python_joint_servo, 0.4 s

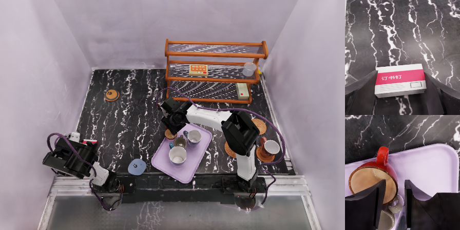R joints 50 111 80 -37 -1 6, 266 18 50, 24 30 -92, 70 -71 -5, 25. L joints 72 84 21 0 69 63, 207 464 34, 94 -15 -32, -16 -99 -2, 68. Camera -185 0 942, 52 3 -85, 0 -100 -3
right.servo_j([0.881, 1.935, 1.404, -0.639, -0.013, 0.104])
right.gripper.move(0.025)
left.servo_j([1.252, 1.468, 0.365, 0.002, 1.210, 1.101])
left.gripper.move(0.068)

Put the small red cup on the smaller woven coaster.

right.servo_j([0.881, 1.935, 1.404, -0.633, -0.013, 0.104])
right.gripper.move(0.026)
left.servo_j([1.255, 1.485, 0.351, -0.008, 1.234, 1.116])
left.gripper.move(0.089)
